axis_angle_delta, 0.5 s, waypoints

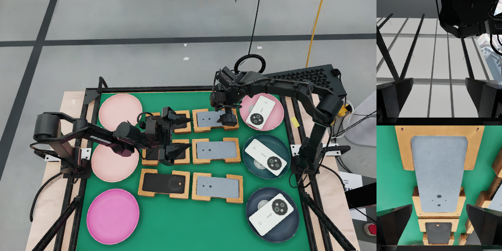R 210 -120 81, -4 41 -91, -100 -8 1, 79. L 23 2 306, -3 -91 42, 100 -4 0, 78. Camera -274 -6 989, 42 1 -91, -1 -100 -2

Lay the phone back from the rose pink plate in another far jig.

right position: 2.0 -12.7 -3.3; rotation: -0.16 -0.04 0.99 32.8; gripper: 8.0
left gripper: 7.9
